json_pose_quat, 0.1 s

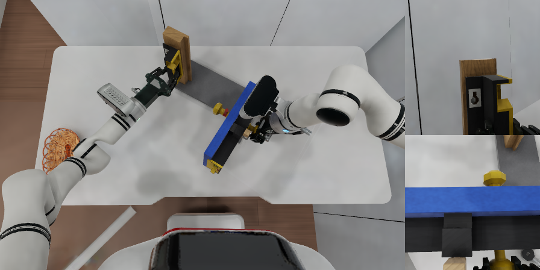R 339 -145 186, 12 18 -98, 85 -53 1, 34. L 526 103 177, 77 -63 -9, -63 -77 1, 29. Camera 147 19 872, 25 -1 -97, -2 -100 1
{"right": {"position": [0.339, -0.145, 0.186], "rotation": [0.049, -0.869, -0.483, -0.097], "gripper": 0.034}, "left": {"position": [0.526, 0.103, 0.177], "rotation": [0.231, 0.698, -0.245, 0.632], "gripper": 0.029}}

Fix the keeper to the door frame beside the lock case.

{"right": {"rotation": [0.050, -0.869, -0.483, -0.097], "gripper": 0.000}, "left": {"position": [0.527, 0.105, 0.177], "rotation": [0.231, 0.699, -0.243, 0.632], "gripper": 0.000}}
